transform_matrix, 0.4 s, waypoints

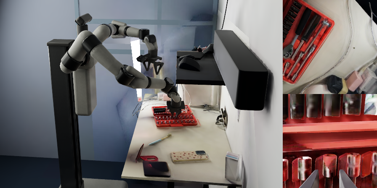R 499 59 30, -5 34 -94, 99 14 0, 18. L 354 174 270, -2 1 -100, -70 72 2, 89. Camera 489 -1752 825, -10 93 -34, 99 10 0
right matrix: -0.133 0.990 -0.049 0.499 0.931 0.141 0.336 0.059 0.340 -0.001 -0.940 0.030; gripper: 0.018
left matrix: -0.715 -0.698 -0.024 0.354 -0.699 0.715 0.008 0.174 0.012 0.022 -1.000 0.270; gripper: 0.089

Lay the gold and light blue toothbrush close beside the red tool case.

right matrix: 0.005 1.000 -0.010 0.485 0.944 -0.002 0.331 0.015 0.331 -0.011 -0.944 0.065; gripper: 0.040
